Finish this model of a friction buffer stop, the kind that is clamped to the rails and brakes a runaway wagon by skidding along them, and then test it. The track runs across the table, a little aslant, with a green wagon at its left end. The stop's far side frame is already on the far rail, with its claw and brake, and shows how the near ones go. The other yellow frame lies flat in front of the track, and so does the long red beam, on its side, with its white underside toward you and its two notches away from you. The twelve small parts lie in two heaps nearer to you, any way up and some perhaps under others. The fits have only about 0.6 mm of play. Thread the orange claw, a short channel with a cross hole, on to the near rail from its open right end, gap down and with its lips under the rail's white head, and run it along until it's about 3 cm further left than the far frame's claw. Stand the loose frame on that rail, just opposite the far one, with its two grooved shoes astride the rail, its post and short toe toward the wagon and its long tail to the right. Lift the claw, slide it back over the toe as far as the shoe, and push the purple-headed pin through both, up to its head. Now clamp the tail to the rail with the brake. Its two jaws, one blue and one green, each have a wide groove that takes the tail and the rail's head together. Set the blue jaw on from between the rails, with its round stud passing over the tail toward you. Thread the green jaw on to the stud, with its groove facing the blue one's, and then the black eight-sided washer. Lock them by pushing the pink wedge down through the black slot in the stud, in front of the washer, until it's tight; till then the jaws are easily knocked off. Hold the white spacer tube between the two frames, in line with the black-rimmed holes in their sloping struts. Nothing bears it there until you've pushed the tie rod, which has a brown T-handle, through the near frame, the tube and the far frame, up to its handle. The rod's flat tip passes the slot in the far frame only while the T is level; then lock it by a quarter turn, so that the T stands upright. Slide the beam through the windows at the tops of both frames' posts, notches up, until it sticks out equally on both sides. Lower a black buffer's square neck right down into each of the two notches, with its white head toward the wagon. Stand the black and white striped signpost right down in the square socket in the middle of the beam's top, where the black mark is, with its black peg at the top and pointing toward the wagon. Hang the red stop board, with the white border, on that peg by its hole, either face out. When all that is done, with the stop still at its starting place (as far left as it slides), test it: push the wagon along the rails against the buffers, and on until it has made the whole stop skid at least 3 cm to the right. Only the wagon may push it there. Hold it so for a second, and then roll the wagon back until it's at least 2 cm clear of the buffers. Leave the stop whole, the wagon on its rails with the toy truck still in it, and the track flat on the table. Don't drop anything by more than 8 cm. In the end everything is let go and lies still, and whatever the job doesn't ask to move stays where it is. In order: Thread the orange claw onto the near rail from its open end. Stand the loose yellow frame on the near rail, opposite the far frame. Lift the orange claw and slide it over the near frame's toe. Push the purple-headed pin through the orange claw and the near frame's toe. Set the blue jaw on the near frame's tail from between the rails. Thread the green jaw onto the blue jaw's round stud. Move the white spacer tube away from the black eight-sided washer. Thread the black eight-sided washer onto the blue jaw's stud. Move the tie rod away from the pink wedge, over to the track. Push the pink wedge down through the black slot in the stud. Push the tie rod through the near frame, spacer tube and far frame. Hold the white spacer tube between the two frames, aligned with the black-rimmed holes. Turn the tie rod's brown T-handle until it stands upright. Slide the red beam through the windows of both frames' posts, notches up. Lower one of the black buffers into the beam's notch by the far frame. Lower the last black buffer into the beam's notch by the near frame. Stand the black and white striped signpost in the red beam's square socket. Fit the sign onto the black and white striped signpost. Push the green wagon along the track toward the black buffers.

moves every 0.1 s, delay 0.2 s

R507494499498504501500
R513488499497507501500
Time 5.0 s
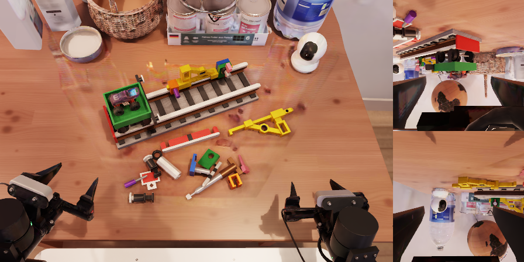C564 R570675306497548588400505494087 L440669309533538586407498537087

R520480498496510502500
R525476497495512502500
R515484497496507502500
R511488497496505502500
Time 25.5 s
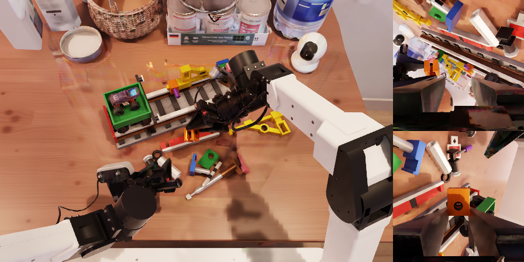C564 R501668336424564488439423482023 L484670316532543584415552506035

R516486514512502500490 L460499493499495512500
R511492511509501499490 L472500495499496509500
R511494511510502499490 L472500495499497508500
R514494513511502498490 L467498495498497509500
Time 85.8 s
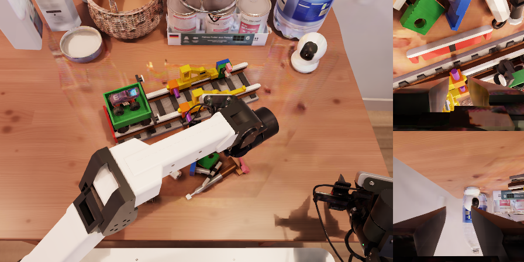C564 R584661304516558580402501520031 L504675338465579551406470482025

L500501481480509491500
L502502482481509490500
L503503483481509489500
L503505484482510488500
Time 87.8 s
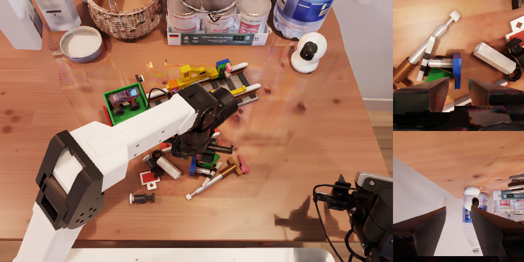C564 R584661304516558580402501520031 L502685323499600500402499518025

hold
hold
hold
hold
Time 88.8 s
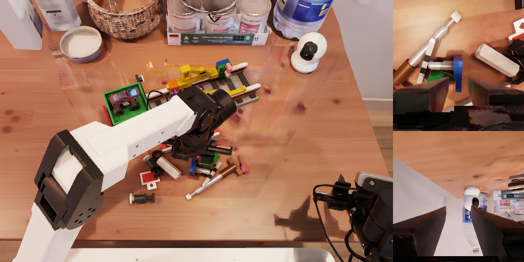C564 R584661304516558580402501520031 L502687322501600499402501518025

L501511500
L500508500500500501475
L500505500500500501475
L500503500500500501489
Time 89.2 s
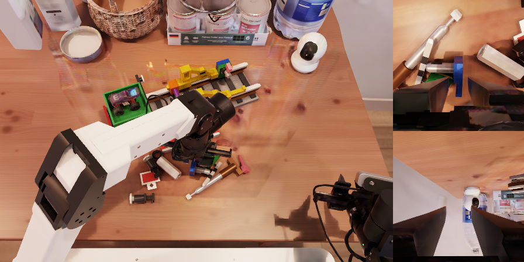C564 R584661304516558580402501520031 L502691322501600500402501518018

L500503500500500501489
L499503500500500501489
L499496501
L499488501
L499481500
L499477499
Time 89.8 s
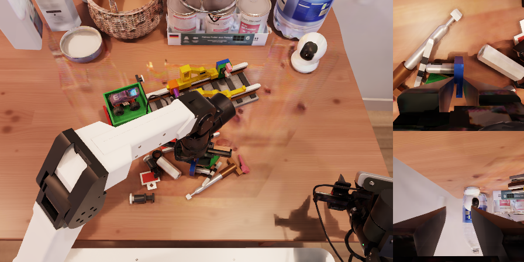C564 R584661304516558580402501520031 L502690323501600500402501518012

L499479499
L499482499
L499489499
L499493500
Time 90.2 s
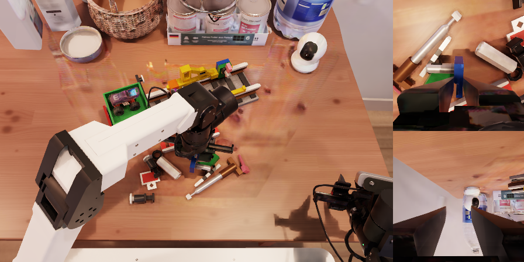C564 R584661304516558580402501520031 L503684323500600499402500518012

L499495500
L500495500
L500495500
L500496500
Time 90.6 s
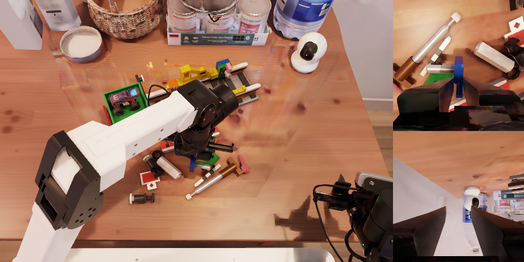C564 R584661304516558580402501520031 L502683322500600499402500518012

L500496500
L500497501
hold
hold
hold
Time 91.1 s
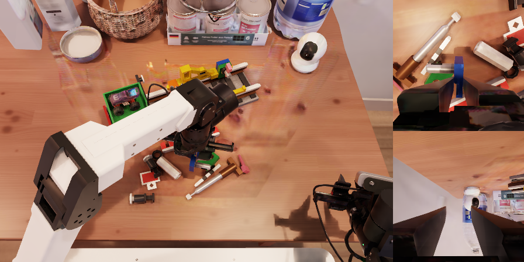C564 R584661304516558580402501520031 L502682323500600500402500518012

hold
R493501500500497495500 L498491502498504498490
R486502501500493490500 L497482504496508495490
R483503500499492485500 L494478508494512492490
R482503500499492483500 L492478509493516490490
R481503500500492482500 L491481510493518488490
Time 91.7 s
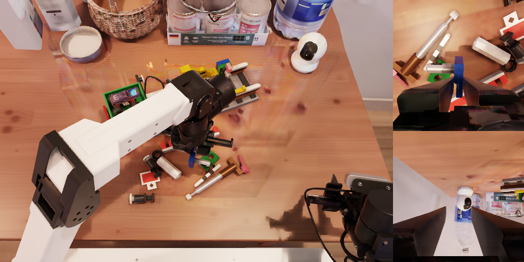C564 R580661304514557581401508511031 L502677324504600497403505524012

R479504501500492481500 L492484509493518487490
R477503501501493481500 L495489507494516487490
R476502502502493482500 L497492504496514488490
R474502502502493482517 L501497500497509492490
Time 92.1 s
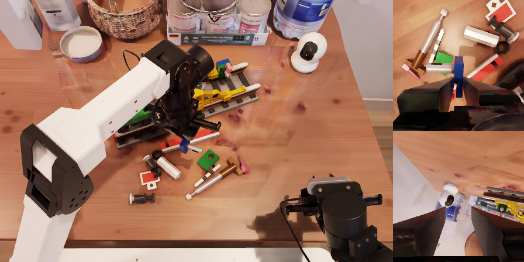C564 R569662305515554583405532496031 L498669330517598489411520542012

R472501502503492482517 L503500498498505496490
R471500503504492482509 L505501497498502498490
R470499504504492483500 L504502498
R468499504504492483500 L504502498
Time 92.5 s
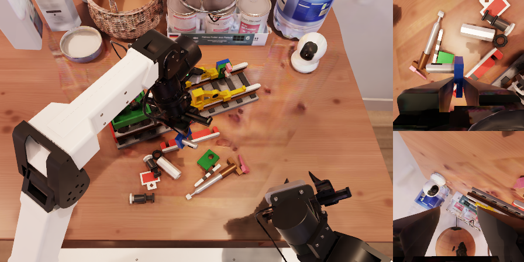C564 R558664306516550585418554483046 L496667331523596485417527549012

R466499503504492482500 L503502498
R466499503504491481500 L502501499
R466499504505491481500 L502501499
R465500504505491481500
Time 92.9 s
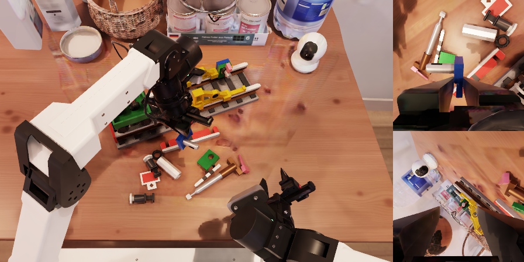C564 R544665307516544588435572475047 L497667331523596484418528549012

R464500504505491482500
R479498503504495488500
R479498503504495488500
R471499504505494484500
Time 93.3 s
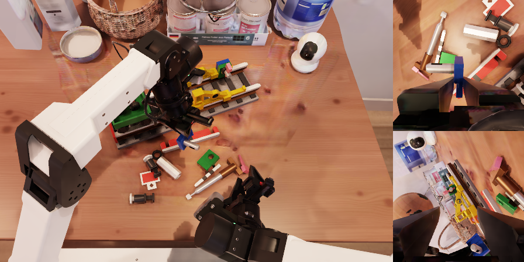C564 R530666309514538592457585471047 L497667331524596483418529549012

R478500503504495488500
R478499503505495487500
R471500505506494483500
R479500503504495488500
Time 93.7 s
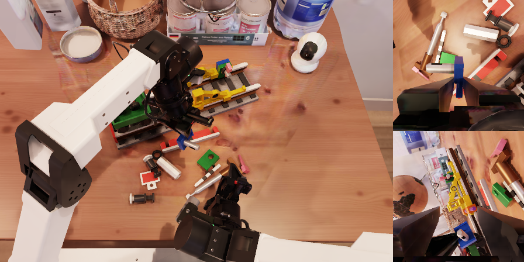C564 R521666310512532594473592472047 L497667331524596483418529549012

R479499504504495487500
R471500506506494483500
R467501508507493481500
R472500509507495483500
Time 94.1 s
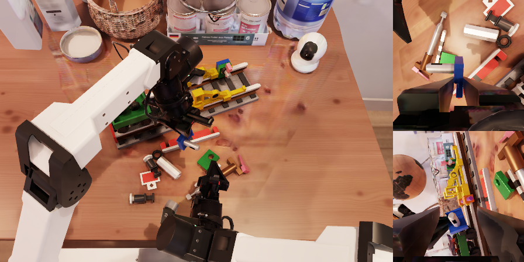C564 R510667312510526596491596475047 L497667331524596483418529549012

R480498508505497487500
R486499508504497488500
R489500509504497489500
R490501509504498490500
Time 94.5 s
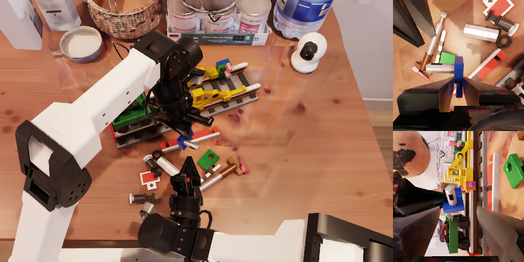C564 R500667315506519598511597480047 L497667331524596483418529549012

R492502507503498491500
R494502505502499493500
R496501506501499496500
R498502507
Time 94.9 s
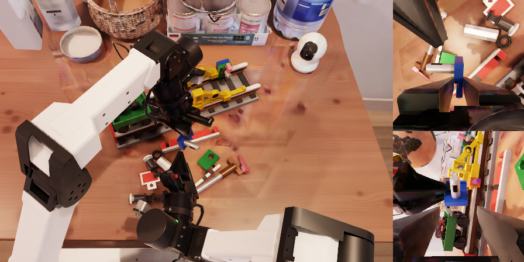C564 R496668318505514599522596485047 L497667331524596483418529549012

R499503507
R498503507
R499503505
R500503502
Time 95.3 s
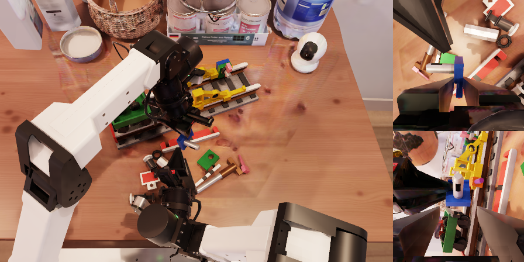C564 R495667321505514599524596486047 L497667331524596483418529549012

R500503500
R500503500
R500503500
R500503500
R500502500
hold
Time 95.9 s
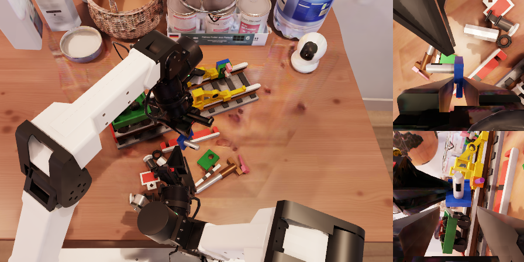C564 R495668322505514599525596486047 L497667331524596483418529549012

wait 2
R500501507499500501500
R500501513498500503500
R500502514
R500502512
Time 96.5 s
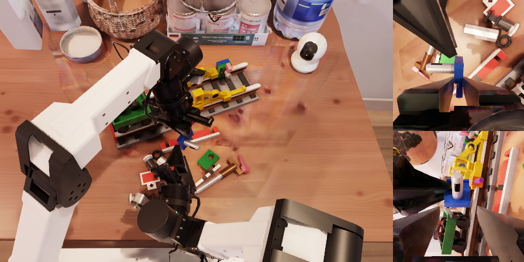C564 R495668323505515599524596485047 L497667331524596483418529549012

R500502510
R500500510
R499500506500500500476
R499499502500500500476
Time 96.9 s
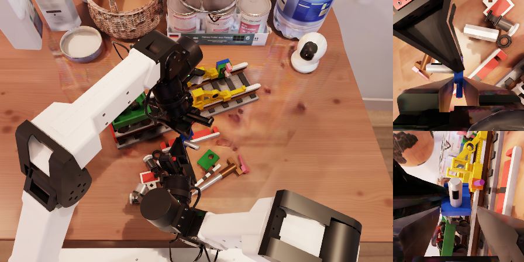C564 R495669328505516599523596483047 L497667331524596483418529549012

R500500500500500500487
R500501500500500500488
R500501500500500500488
R500501500500500500488
L500499500500500499514
L500499500500500499509
L500499500500500500506
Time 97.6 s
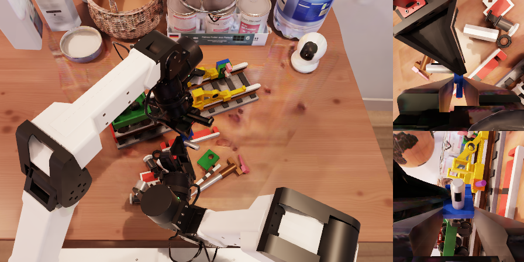C564 R495669329505516599522596484036 L497668331524596483418529549012

R501497500
R501497500 L498501500
R501498500 L498501500
R501498500
R501498500
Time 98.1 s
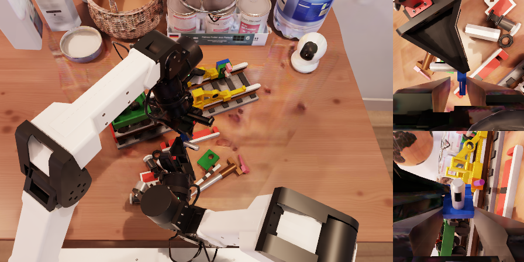C564 R495670329505516599523596483036 L498667331525595483418530549021

R501498500 L498495501
L497490502
L497489502
L497494501
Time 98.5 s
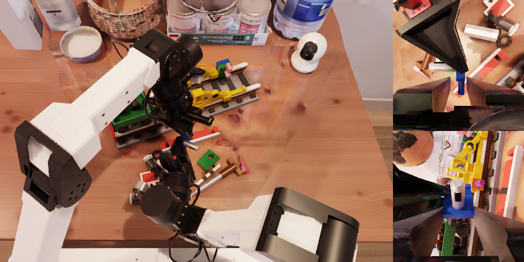C564 R495669329505516599523596483036 L497666331524596484418529549020

L497495501
L497495501
L497495501
L497495501
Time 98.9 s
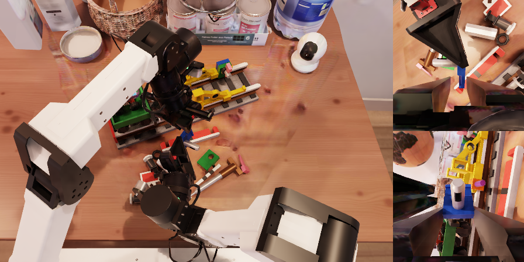C564 R495669329505516599523596483036 L497662331524596484418529549020

L498497500
hold
hold
L500502501
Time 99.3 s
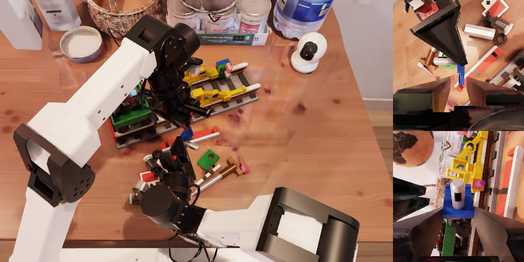C564 R495669329505516599523596484036 L496660332524596484418529549020

L500502501
hold
hold
hold
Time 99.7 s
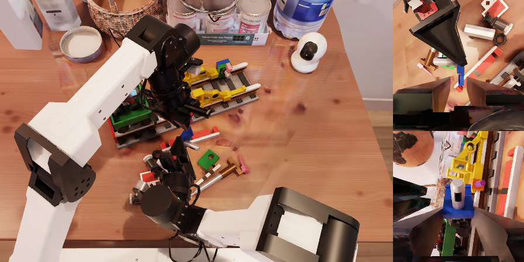C564 R495669329505516599523596484036 L496660332524596483418529549020

L492494499502498499500
L485487498505495499500
L475486497511492497500
L469490495515489496500
L480495500512491497500
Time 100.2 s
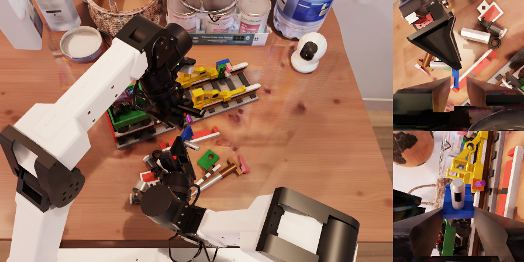C564 R495669329505516599523596484036 L491658330525596487416528547020

R502491502 L481497501512491497500
R504482505 L474501495512490498500
R504483506 L474497495511491498500
R505480510 L476497498512491498500
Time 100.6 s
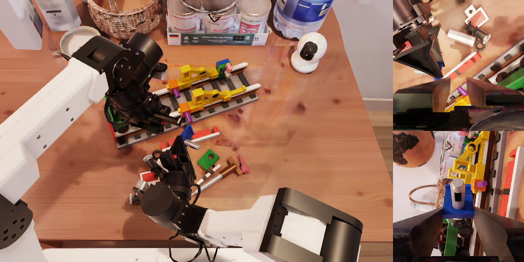C564 R496667329505515599522596484036 L481657327528596503412524541020

R507474515498498500490 L473500495512491499500
R508469517498499501490 L471498494512490499500
R508474517494498505490 L469499494513490499500
R509479518491498508490 L467500493513489499500
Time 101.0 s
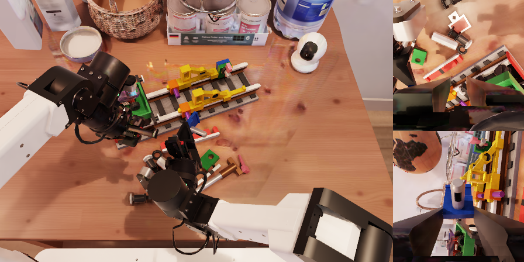C564 R499657333506516599520597483036 L469657324528594519408520535020

R509484516491499509490 L470499494512490500500
R508488515490499510490 L470499495512490500500
R507491515489499511490 L467500493513490500500
R507491514490500510490 L469499493512490501500
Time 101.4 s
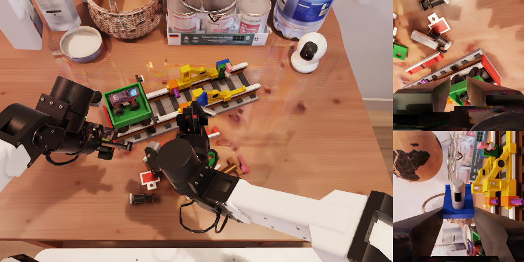C564 R503648340504524597509596475036 L456658320524591535405516526020

R506493512490501511490 L470499493513490501500
R507494513490502511490 L467500492513490502500
R507495512491502511490 L470498493512491502500
R507496511490502511490 L470498493512491503500
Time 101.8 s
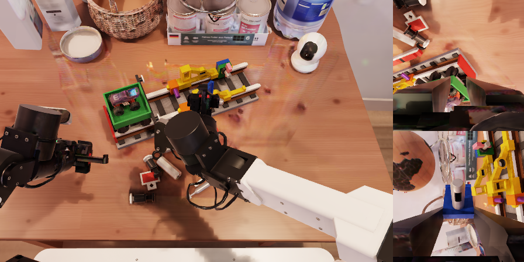C564 R507644346502536593495593464036 L444660316517585550402512514020

R506496512489503512490 L467499492513490503500
R505497511491503511490 L471499493511491503500
R506501511490503511490 L471499493512491503500
R507502512488504512490 L468499492514490504500
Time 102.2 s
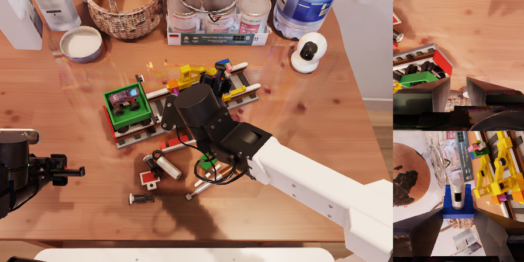C564 R511641350501546589480587455036 L431660312507578562400507503020

R505501510491503510490 L476498494511492503500
R505503509490504511490 L477497495511492504500
R506504512488506514490 L473497493514490505500
R509505514487508516490 L476497494513490505500
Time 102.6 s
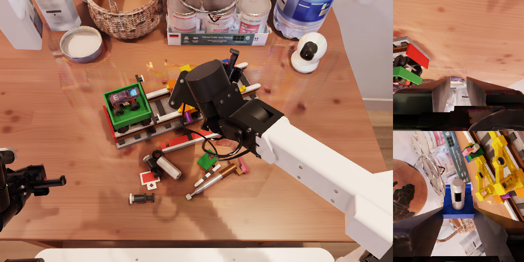C564 R514641355499556583466578448036 L420661308495570572401503490020

R508507513486508516490 L483496496510493504500
R507509513486508515490 L491495500507496502500
R507510512486509515490 L497496502504499501500
R507512512486509515490 L500496503503501501500
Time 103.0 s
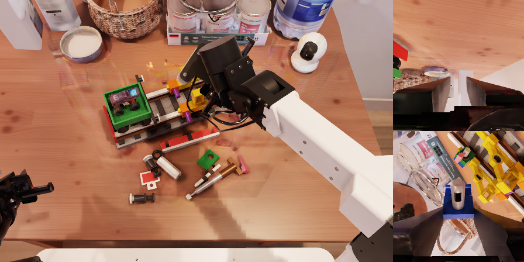C564 R518642361496566575446561443036 L411662306482560578402500478020

R507513511486509516490 L501496502503501500500
R507514511487510515490 L501496502
R506514511487510515490 L501496502
R506516511487510515490 L500497502
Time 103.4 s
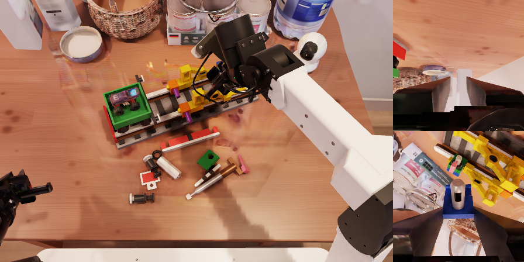C564 R522646366492576564428540444036 L411662306482560578402500478020

R506518511487510515490 L500498501
R506521511487511515490
R505523511488511515490
R504523509490508512490
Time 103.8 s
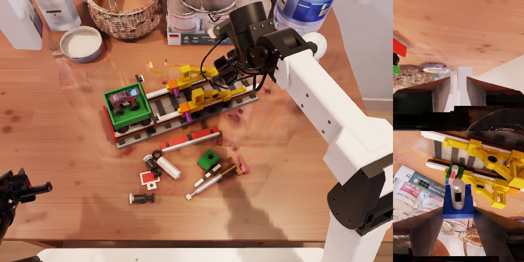C564 R526652371487583555414519452036 L411661306483558580402501478020

R503522508492505509490
R503526510496502505490
R504529512499500503490
R503526510
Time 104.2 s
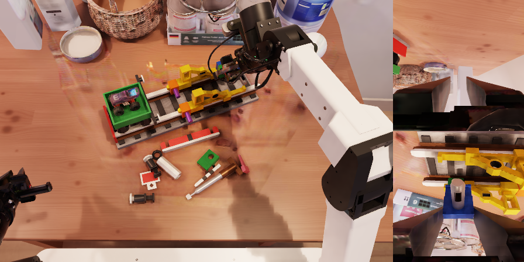C564 R529661375483586548408503461036 L411661306483558580402501478020

R501522508
R498519506
R498518504
R499516502
